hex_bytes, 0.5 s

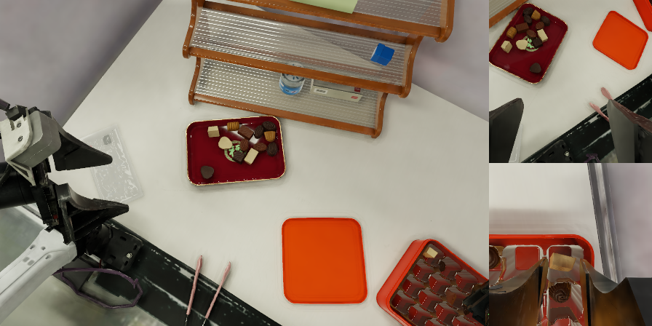R 503 697 -87, 56 68 47, 76 -19 -63, 31. L -193 442 96, 84 44 33, 46 -24 -86, 86. Camera 761, 0 96 27, 100 0 0

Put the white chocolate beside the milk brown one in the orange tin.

90C8396F4800800800A5C800800800800800800000
